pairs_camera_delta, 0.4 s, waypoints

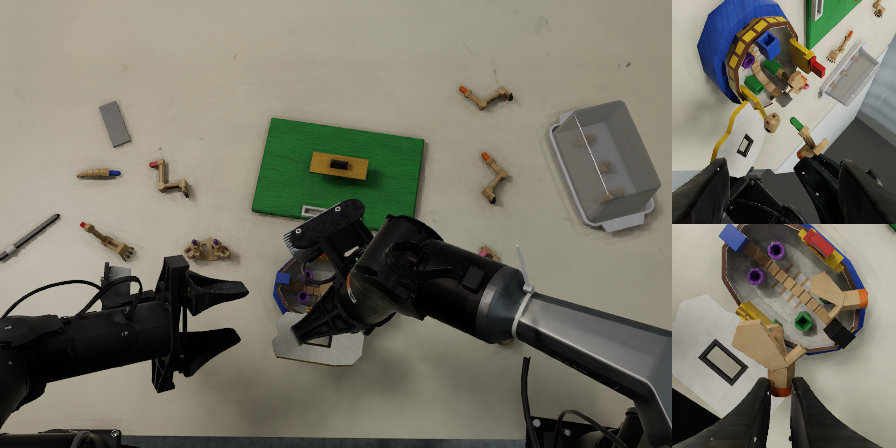R 20 91 742, -14 28 95, 86 -45 26, 13. L -116 98 735, 82 -11 56, 20 -86 -47, 58. Camera 865, -1 -33 -94

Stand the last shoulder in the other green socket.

R: position x=+16 y=+11 z=+45 rotation rx=-2.6 ry=+5.8 rz=-10.8 grip=-7 | L: position x=+0 y=+0 z=+0 rotation rx=-0.1 ry=+0.1 rz=+0.2 grip=+2
